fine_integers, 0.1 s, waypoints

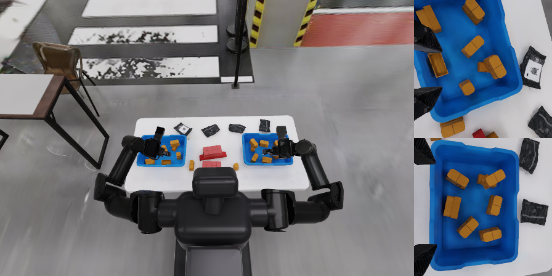R 438 -373 203, 38 0 -93, 0 -100 0, 104. L 457 291 179, 36 -10 -93, -31 -95 -1, 49. Camera -197 2 1437, 52 2 -86, 0 -100 -2
43831,-37311,20255,-30823,-22,-6056,10420,45704,29061,17862,30016,-4748,5807,4892

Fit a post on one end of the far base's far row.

43840,-37344,20274,-30779,-27,-6081,10420,46759,27899,16743,28873,-8266,5490,4667
